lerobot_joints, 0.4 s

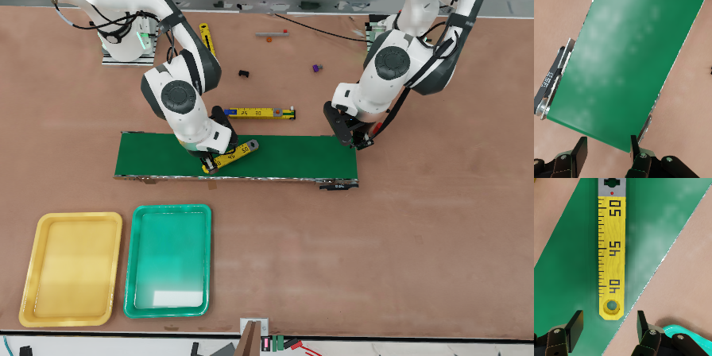R joints 41 23 -6 -108 1 132 -85, 512 -155 133, 0 1 -100, 87 50 0, 60. L joints -46 2 17 -134 -1 136 36, 443 274 161, 0 0 -100, -91 -42 0, 49. Camera 865 19 1036, -32 1 -95, -1 100 1
{"right_j1.pos": 41.4, "right_j2.pos": 23.0, "right_j3.pos": -6.2, "right_j4.pos": -108.1, "right_j5.pos": 1.5, "right_j6.pos": 131.9, "right_j7.pos": -84.8, "right_grip.pos": 67, "left_j1.pos": -46.2, "left_j2.pos": 2.4, "left_j3.pos": 16.9, "left_j4.pos": -133.5, "left_j5.pos": -0.7, "left_j6.pos": 136.0, "left_j7.pos": 36.4, "left_grip.pos": 55}

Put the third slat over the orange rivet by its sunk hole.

{"right_j1.pos": 41.5, "right_j2.pos": 22.8, "right_j3.pos": -6.2, "right_j4.pos": -108.7, "right_j5.pos": 1.4, "right_j6.pos": 132.1, "right_j7.pos": -84.7, "right_grip.pos": 68, "left_j1.pos": -46.2, "left_j2.pos": 1.7, "left_j3.pos": 16.9, "left_j4.pos": -134.2, "left_j5.pos": -1.1, "left_j6.pos": 136.1, "left_j7.pos": 37.0, "left_grip.pos": 56}
